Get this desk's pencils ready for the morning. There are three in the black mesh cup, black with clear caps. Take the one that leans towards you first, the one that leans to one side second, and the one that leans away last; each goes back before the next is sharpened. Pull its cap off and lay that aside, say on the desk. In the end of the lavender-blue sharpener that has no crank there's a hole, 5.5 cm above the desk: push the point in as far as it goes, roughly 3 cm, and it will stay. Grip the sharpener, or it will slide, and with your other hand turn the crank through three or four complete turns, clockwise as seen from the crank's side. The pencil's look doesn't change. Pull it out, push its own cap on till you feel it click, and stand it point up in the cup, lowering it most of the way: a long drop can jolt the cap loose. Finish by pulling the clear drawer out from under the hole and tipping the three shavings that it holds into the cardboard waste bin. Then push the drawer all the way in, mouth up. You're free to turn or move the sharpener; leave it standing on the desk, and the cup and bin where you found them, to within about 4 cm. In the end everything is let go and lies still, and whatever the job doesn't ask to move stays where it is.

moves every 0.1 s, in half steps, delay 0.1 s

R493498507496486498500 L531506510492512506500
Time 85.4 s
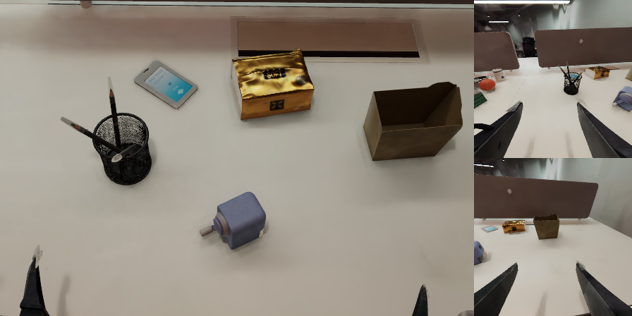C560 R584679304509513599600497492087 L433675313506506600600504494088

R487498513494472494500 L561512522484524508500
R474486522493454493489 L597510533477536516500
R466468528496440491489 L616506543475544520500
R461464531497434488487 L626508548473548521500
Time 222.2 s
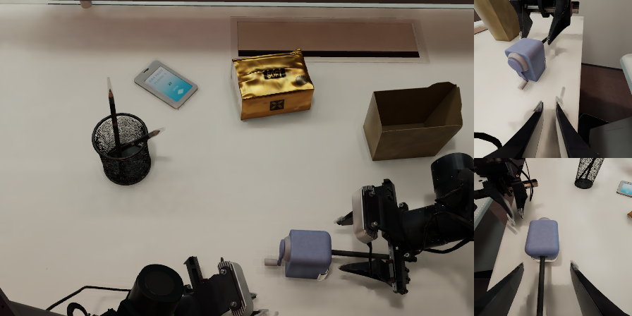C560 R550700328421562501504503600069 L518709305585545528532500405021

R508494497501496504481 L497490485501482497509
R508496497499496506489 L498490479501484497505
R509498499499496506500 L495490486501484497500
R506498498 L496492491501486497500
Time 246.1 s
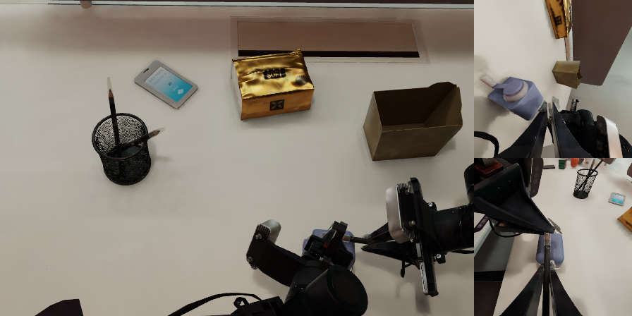C560 R557692326416555501503504600007 L545687328535545582523411539009

R488482503501502512494 L509494496497504492492
R489484502501502509494 L511496495497504495492
R489486502501502509494 L511498495497504495492
R489486502501502509494 L511498495497504495492
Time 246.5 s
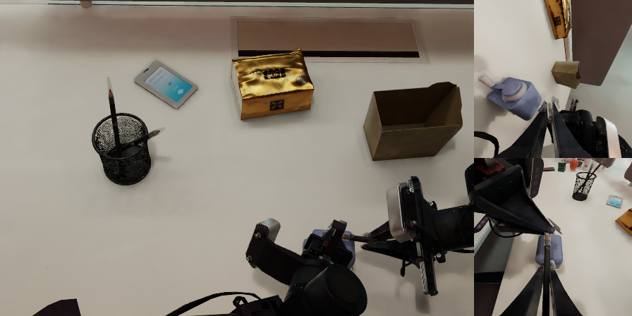C560 R556692326416554502503502600007 L545687328535545582523411539009

R489486502500500510494 L511498495497504495492
R491486501498500508494 L511498495497504495492
R490486500498502508494 L511498495497504495492
R490488500498502508494 L510500493497504495492
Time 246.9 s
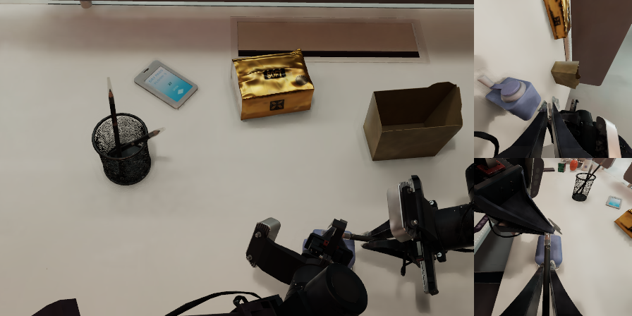C560 R556691326416554502503502600007 L545686328535545583523411539009

R488490501498502508494 L510500493497504495492
R488488501498502508494 L511500495497504495492
R490488500498502508494 L511500495497504495492
R490488500498502508494 L511500495497504495492
R488488501498500508494 L520500494497504495492
R488488501498500508494 L529502493497504495492
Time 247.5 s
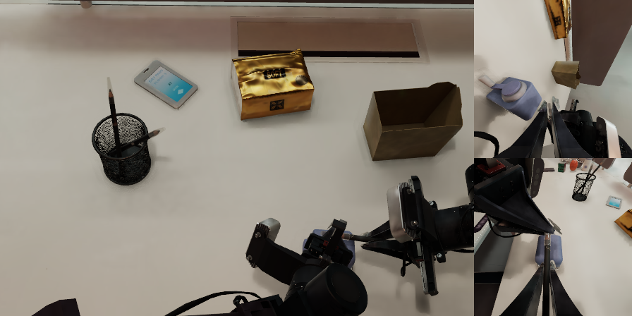C560 R556692326415553502503502600007 L545687328534545582523411539009

R488488501498500508494 L536504493498504494492
R485488496496500508494 L541506489498506494492
R480488492494500509494 L536506485498508494492
R475488488491500511494 L532504483499508496492
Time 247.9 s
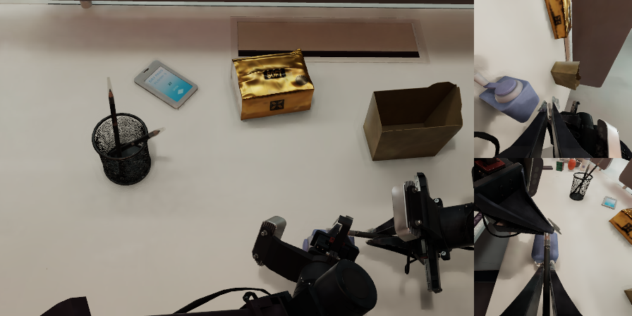C560 R559692328416555505504498600007 L547687329533545583522411540009

R472486487491500511494 L522500483499510496492
R472484487489500512494 L515498483498510494492
R472484487489498512494 L510496483498510494492
R475482488491500511494 L507496486498510494492
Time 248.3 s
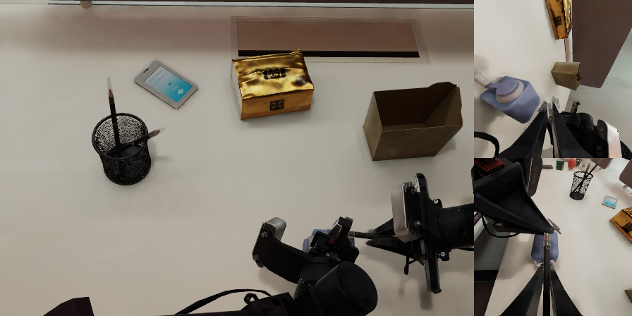C560 R558692328416555505504498600007 L547687329533545583521411540009

R477484491493500512494 L505496487498510494492
R479484495493500512494 L502496489498508497492
R483484497495500511494 L504494492498508497492
R484486498497500509494 L506496494498506497492
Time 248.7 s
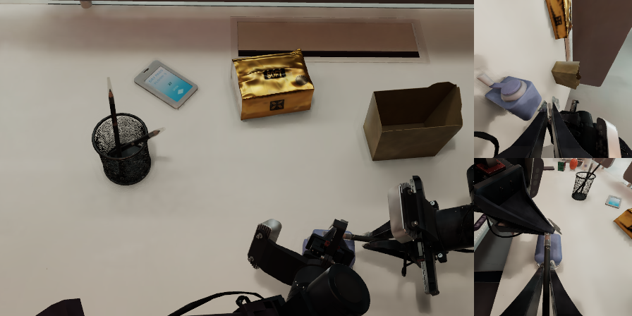C560 R557692326416554502504501600007 L546687328534545582522411540009

R486488500500500510494 L508498494498506497492
R486488500500502510494 L508500494498504497492
R487488502498502508494 L508500494498504497492
R487488502498500508494 L508500494499504496492
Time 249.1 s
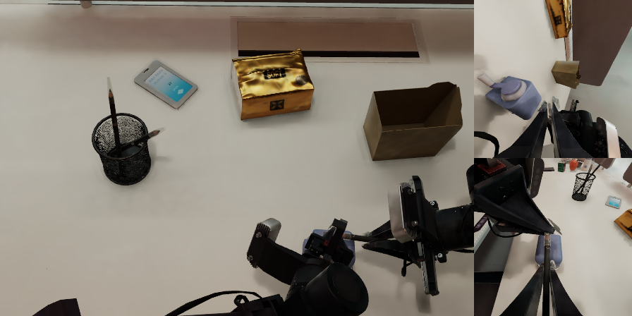C560 R557692326416554502504501600007 L545687328535545582522411540009

R488488501498500508494 L508498494499504496492
R487488499498500508494 L508498494499504496492
R487488499497500509494 L508500494
R487488499497502509494 L508500494
